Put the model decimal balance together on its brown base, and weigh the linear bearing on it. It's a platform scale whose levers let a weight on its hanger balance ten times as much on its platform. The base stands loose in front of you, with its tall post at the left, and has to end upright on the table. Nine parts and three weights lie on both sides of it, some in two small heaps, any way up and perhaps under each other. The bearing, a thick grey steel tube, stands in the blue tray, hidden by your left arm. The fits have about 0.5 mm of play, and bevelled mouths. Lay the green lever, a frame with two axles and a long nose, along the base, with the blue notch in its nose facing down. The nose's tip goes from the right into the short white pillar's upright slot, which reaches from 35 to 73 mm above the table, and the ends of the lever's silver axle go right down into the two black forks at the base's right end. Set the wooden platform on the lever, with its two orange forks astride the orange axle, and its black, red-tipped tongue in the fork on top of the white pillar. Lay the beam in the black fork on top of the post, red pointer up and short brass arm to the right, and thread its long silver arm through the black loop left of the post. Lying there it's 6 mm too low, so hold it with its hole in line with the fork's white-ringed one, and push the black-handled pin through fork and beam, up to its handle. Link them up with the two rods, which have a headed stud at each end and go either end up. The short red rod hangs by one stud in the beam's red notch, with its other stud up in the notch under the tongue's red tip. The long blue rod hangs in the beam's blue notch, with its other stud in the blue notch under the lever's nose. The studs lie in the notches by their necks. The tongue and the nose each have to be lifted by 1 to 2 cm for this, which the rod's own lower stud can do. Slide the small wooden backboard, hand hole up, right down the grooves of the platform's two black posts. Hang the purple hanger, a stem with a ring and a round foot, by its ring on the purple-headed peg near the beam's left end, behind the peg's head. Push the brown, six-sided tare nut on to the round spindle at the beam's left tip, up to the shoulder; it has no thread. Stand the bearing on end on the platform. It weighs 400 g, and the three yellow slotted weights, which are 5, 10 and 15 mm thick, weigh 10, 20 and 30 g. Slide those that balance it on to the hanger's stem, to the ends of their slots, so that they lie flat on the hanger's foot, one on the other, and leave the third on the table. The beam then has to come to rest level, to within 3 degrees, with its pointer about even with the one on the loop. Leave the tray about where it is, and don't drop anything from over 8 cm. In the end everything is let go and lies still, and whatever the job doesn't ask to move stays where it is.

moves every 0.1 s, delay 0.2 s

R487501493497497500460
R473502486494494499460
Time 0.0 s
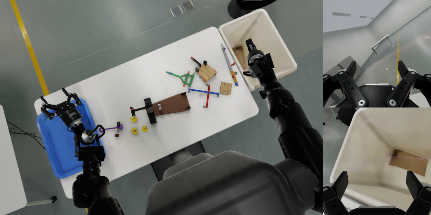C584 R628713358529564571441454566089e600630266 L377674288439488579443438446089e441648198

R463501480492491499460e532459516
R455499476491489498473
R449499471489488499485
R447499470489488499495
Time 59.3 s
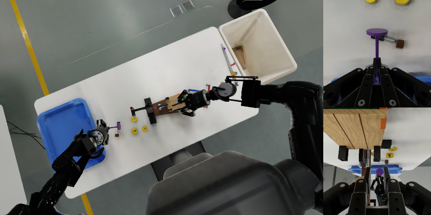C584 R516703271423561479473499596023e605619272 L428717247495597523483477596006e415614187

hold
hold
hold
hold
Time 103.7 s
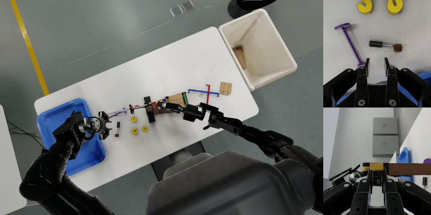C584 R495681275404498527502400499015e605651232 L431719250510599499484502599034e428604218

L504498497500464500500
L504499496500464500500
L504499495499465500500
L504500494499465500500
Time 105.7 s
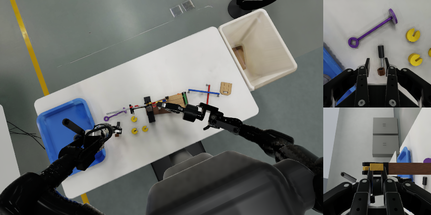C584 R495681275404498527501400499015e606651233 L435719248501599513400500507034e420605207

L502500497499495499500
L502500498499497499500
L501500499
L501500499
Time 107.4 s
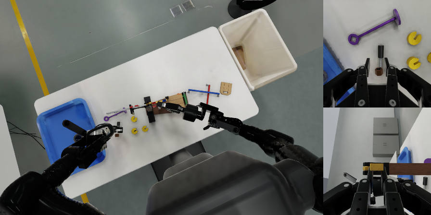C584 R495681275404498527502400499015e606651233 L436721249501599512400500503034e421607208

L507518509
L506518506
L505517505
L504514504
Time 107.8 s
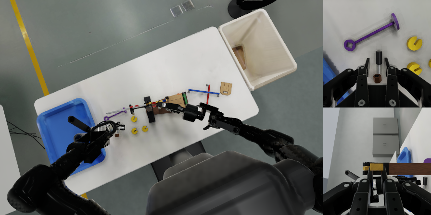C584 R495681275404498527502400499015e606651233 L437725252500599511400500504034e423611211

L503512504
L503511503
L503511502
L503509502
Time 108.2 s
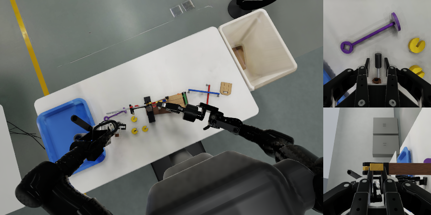C584 R495681275404498527502400499015e606651233 L438728252500599511400500504034e425613212

L503508502
L502508502
L502507501
L502505501
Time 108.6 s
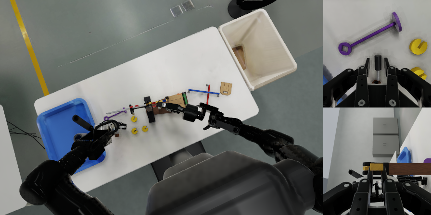C584 R495681275404498527502400499015e606651233 L438729253500599511400500504034e425615212

L502503501
L502502501
L502502501
L502501501
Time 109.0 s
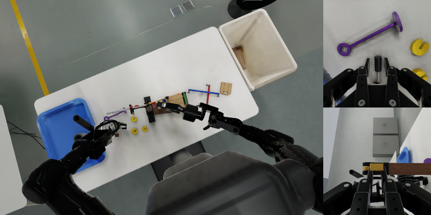C584 R495681275404498527502400499015e606651233 L438730253501599512400500504034e426616212

L502501500
hold
hold
L501500500500500500466
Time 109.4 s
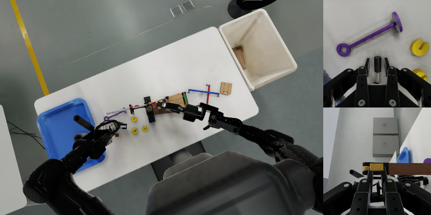C584 R495681275404498527502400499015e606651233 L438731253501599512400500504034e426616213

L501500500500500500466
L500500500500500500479
L500500500500500500486
L500500500500500500486
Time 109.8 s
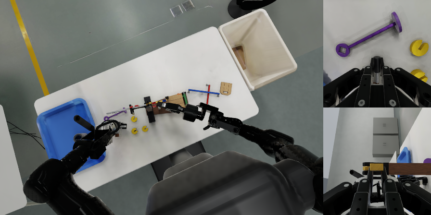C584 R495681275404498527502400499015e606651233 L438731253501599512400500504016e426616212

L500500500500500500486
L500494500
L500488500
L500477500
L498468502
L498460502
L498456501
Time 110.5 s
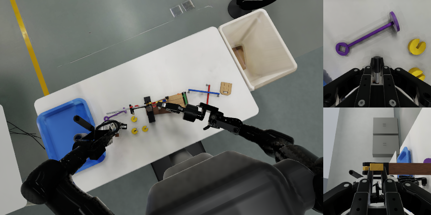C584 R495681275404498527502400499015e606651233 L439727252501599512400501504016e425613212

L498464501
L498473501
L498482501
L498488501
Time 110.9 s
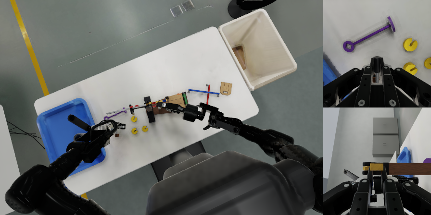C584 R495681275404498527502400499015e606651233 L439719252501599512400501504016e423607210

L498492502
L499495502
L499498501
hold
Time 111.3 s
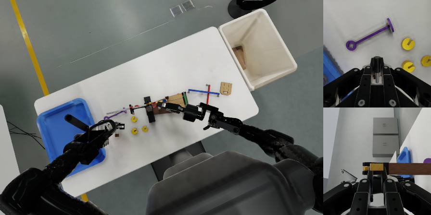C584 R495681275404498527502400499015e606651233 L438717253501599512400500504016e422605210

hold
L500502500
L500503500
L500503500
L500503500
L501502499
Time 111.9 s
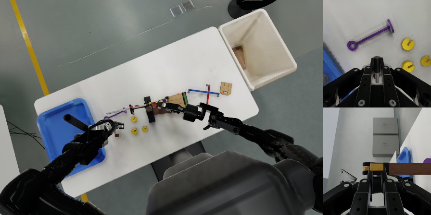C584 R495681275404498527502400499015e606651233 L438716253500599512400500503016e422605209

L501502499
hold
hold
hold
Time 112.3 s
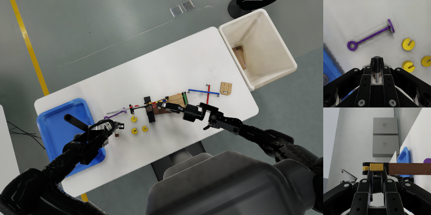C584 R495681275404498527502400499015e606651233 L438717253501599512400500503016e422605209

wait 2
L507491495502508500490
L515484490504515501490
L521476485506522501490
L525471483508527501490
L527468482509530501490
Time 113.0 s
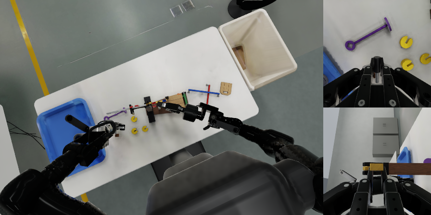C584 R495681275404498527502400499015e606651233 L441715251502599514401500513016e421603208

L529467482509532501490
L530468483509533500490
L531469484509533500490
L530470485509533500490
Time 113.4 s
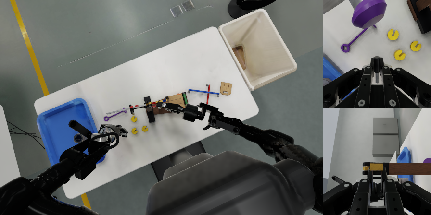C584 R495681275404498527502400499015e606651233 L446709247504598519406498533016e419598205

L530470486510534500490
L529471487510534500490
L529472488510534501490
L529473489509534501490
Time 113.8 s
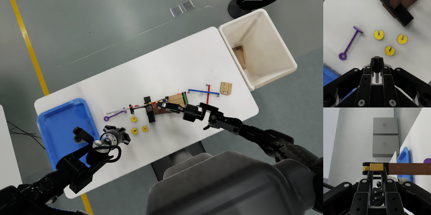C584 R495681275404498527502400499015e606651233 L453703244510597524417494556016e418593202

L528474490509534501490
L527475491509534501490
L527476492509534501490
L526477493509534501490
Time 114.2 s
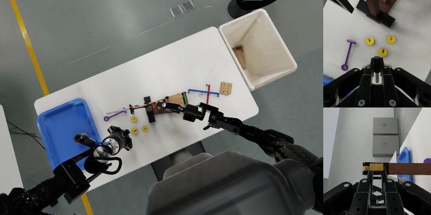C584 R495681275404498527502400499015e606651233 L460697242516595527435489575016e418589200

L526477493509534501490
L525478494509534501490
L525479495509534501490
L524480496509534501490
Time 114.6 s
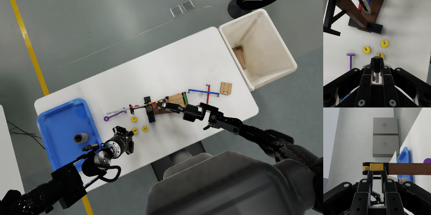C584 R495681275404498527502400499015e606651233 L467691241523593529459482590016e419585199

L524481497509534501490
L523482498509535501490
L523482498509535501490
L522483499509535501490
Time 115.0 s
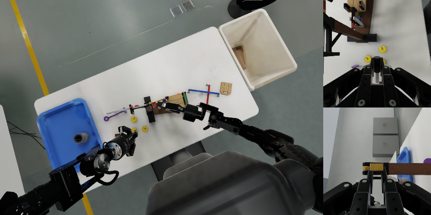C584 R495681275404498527502400499015e606651233 L471687241529591529480476595016e420582199

L521484500509535501490
L520485501509535501490
L520485502509535501490
L520486503509534501490
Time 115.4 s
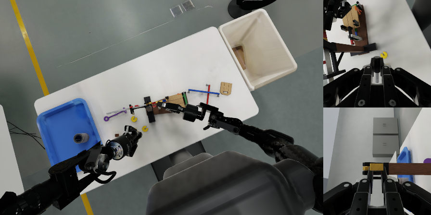C584 R495681275404498527502400499015e606651233 L477684241537589526506470595016e421579201

L519487504509534501490e508494511
L519487506510534501490e509495512
L519487507510535501490
L518488508510535501490
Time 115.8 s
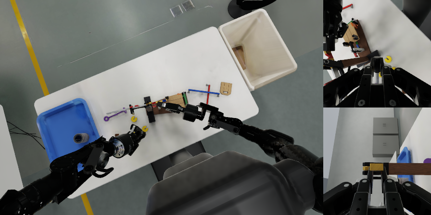C584 R495681275404498527502400499015e606651233 L481681241543588522530464588016e424577204

L518489509510535501490
L517490511510534501490
L517491512510534501490
L516492513510534501490
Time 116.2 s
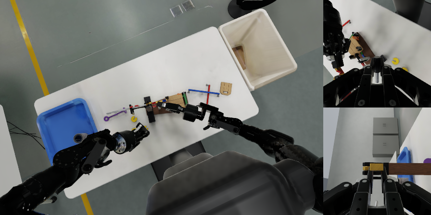C584 R495681275404498527502400499015e606651233 L486678243548586516555457572016e426576208

L516493515510535501490
L515494517509535501490
L515495519510535501490
L513496521509533501490
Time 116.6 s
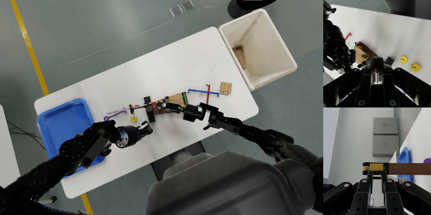C584 R495681275404498527502400499015e606651233 L490677246550586509571453552016e430576213

L512498522509531501490
L510499520507526501490
L507499519505520501490
L505499517504514500490
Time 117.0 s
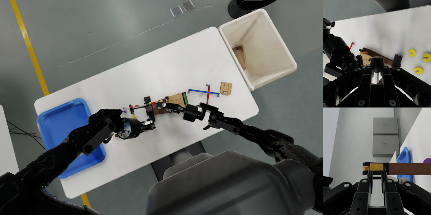C584 R495681275404498527502400499015e606651233 L492676250551586503581451532016e433577217

L503499515503509500490e505508509
L502499513502506500490
L501499513501504500490
L500499512501503500490
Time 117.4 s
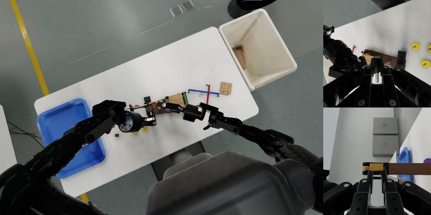C584 R495681275404498527502400499015e606651233 L493676253551586500584451522016e435579221

L500499511
L500499509
L500499507
L501499505
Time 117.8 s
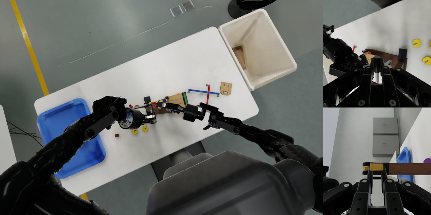C584 R495681275404498527502400499015e606651233 L492676255550586499585451520016e436580222

L501499503
L501499502
L501499502
L501499502
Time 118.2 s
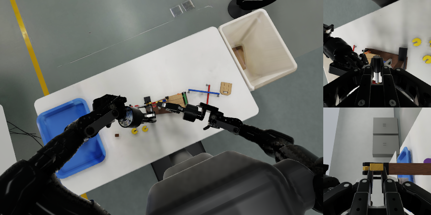C584 R495681275404498527502400499015e606651233 L492676256550586499585451520016e436580222

L501499501
hold
hold
hold
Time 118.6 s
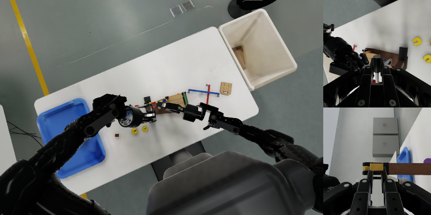C584 R495681275404498527502400499015e606651233 L493676256551586499585451519016e436580222

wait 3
R500500499 L498499503
R500499498 L496498506
R500499498 L496497507
R500499498 L497497508
R500500498 L499498507
R500501498 L501499506
R500501498 L501501505
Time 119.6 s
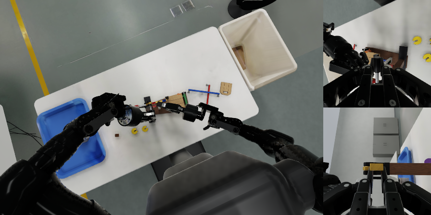C584 R495680275404498527502400499015e606651233 L492675258550586499585451520016e436581223

L500502504
L499502503
L498501502
L498500502
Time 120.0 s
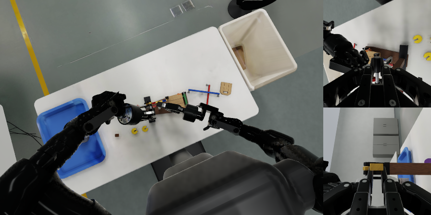C584 R495680275404498528502400499015e606651233 L492676259550586500585451520016e437581223

L498498502
L499498503
L501498503
L501500503
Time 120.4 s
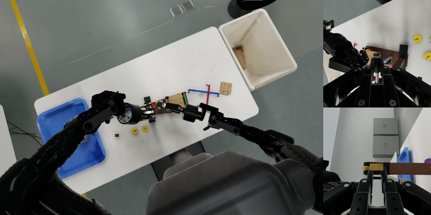C584 R495680275404498528502400499015e606651233 L491675259551586499585451520016e437581223

L502501503
L500502503
L499502504
L499501504
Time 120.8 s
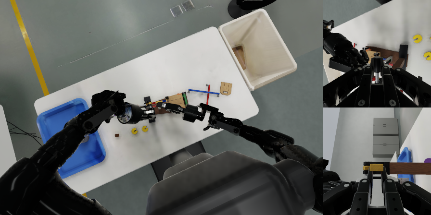C584 R495681275404498527502400499015e606651233 L492676259550586499585451519016e437581223

L499499504
L499499504
L499499504
L500499504
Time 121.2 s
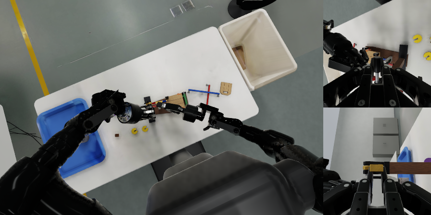C584 R495681275404498527502400499015e606651233 L491676259550586499585451520016e437581224

L500499503
L500499503
L500499503
L500499503
L500499503
L500499503
L500499503
L500499503
hold
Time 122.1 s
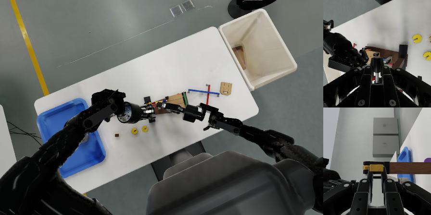C584 R495681274404498527502400499015e606651233 L491676260550586499585451520016e437581224

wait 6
R501500501
R502500501
R502501501
R501502501 L500500500
R500502501
R498501501 L500500501
R498499501 L500500502
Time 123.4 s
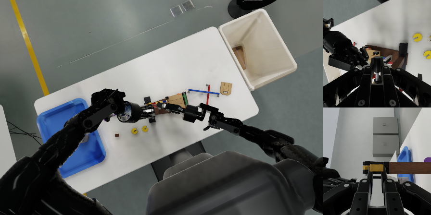C584 R495681274404498527502400499015e606651233 L491676260550586499585451520016e437581224

R497498501 L500500502
R498497501 L500500502
R499496501 L500500503
R501496501 L500500503
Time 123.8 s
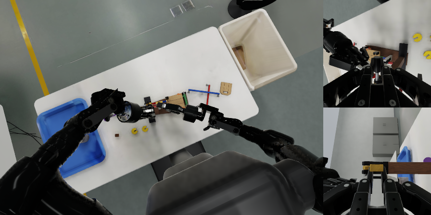C584 R495681274404498527502400499015e606651233 L491676260550586499585451520016e437581224

R502497502 L500500503
R502498502 L500500503
R502500502 L500500503
R501500501 L500500503
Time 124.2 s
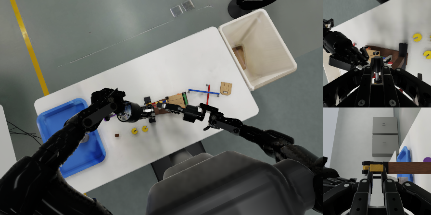C584 R495681274404499527501400499015e606651233 L491676261550586499585451519016e437582224

R500501501 L500500503
R498500501 L499500503
R497499501 L499500503
R498498501 L499500504
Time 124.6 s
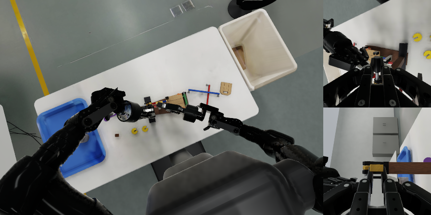C584 R495681274404498527502400499015e606651233 L491676261550586498585451519016e438582224

R498497501 L499500504
R500497501 L499500504
R501497501 L499500505
R501498501 L499500505
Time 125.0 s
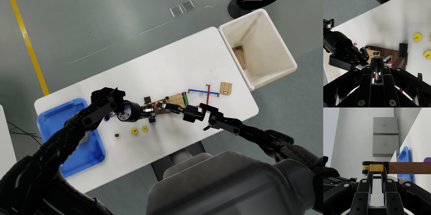C584 R495681274404498527501400499015e606651233 L491676261551586498585451519016e438582224

R501499501 L499500506
L499500505
L499500505
L499500505
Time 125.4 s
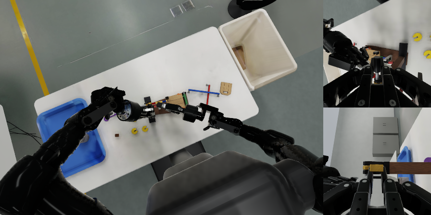C584 R495681274404498527502400499015e606651233 L491676261550586498585451519016e438582224

L499500504
L499500504
L499500504
L499500504
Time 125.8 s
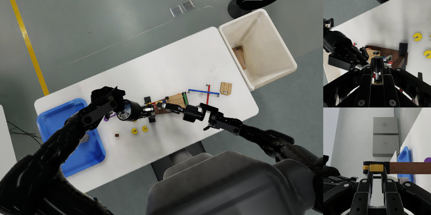C584 R495680275404498527502400499015e606651233 L491675261551586498585451519016e438582224

L499500504
L499500504
L499500503
L499500503
L499500503
L499500503
R500501500 L500500500
R501501500 L502500496
R501500500 L502500496
R500499500 L502500495
R501499500 L501500496
R501498501 L501500496
R501498501 L500500497
